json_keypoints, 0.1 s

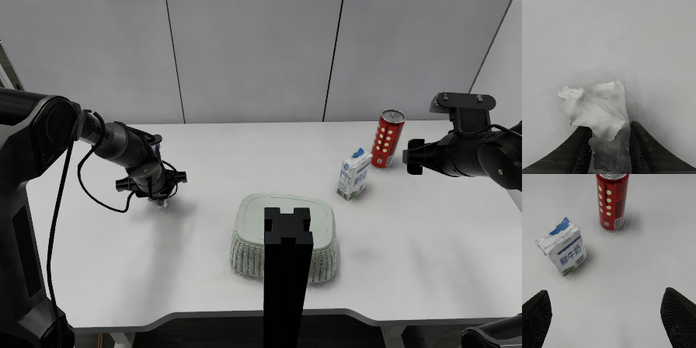R 286 -280 235, 74 -1 -67, -1 -100 0, 74. L 399 250 28, 44 10 -89, 20 -98 -1, 25. Camera -193 8 657, 72 0 -70, 1 -100 0
{"right": {"points": [197.2, -278.8, 316.2, 286.5, -233.0, 235.4, 285.4, -326.7, 235.4]}, "left": {"points": [346.1, 238.5, 135.5, 403.5, 228.2, 28.3, 394.4, 272.2, 28.5]}}

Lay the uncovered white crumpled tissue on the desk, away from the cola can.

{"right": {"points": [197.2, -278.6, 316.2, 286.4, -232.3, 235.3, 285.3, -327.1, 235.3]}, "left": {"points": [344.3, 238.0, 130.8, 399.8, 229.9, 22.9, 391.9, 268.5, 23.2]}}
